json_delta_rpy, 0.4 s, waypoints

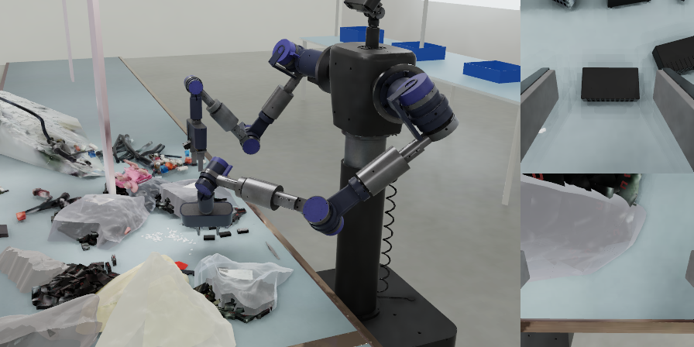R 421 -467 123, 1 0 -100, 1 -100 0, 90. L 497 -40 35, -18 -62 -77, -96 28 0, 54. Camera 941 1674 883, -32 -88 -34, -94 34 0

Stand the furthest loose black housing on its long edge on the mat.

{"right": {"rotation": {"roll": 0.0, "pitch": -0.1, "yaw": 0.0}}, "left": {"position": {"x": 2.4, "y": 1.2, "z": -4.4}, "rotation": {"roll": -0.4, "pitch": 0.2, "yaw": -0.4}, "grip": 0.58}}
